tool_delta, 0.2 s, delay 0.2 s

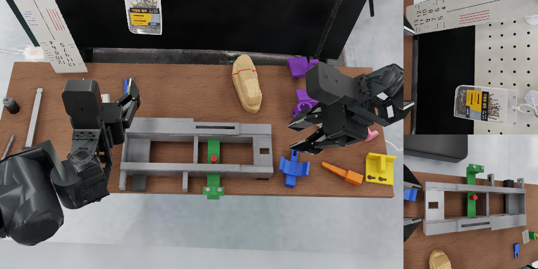R 176 719 334, -58 82 2, 3 0 100, 36. L -171 692 424, 0 29 96, 100 0 0, 79. Camera 936, 0 91 42, 100 0 0

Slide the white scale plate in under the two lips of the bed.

R500500500500500500501 L518447520502523499517
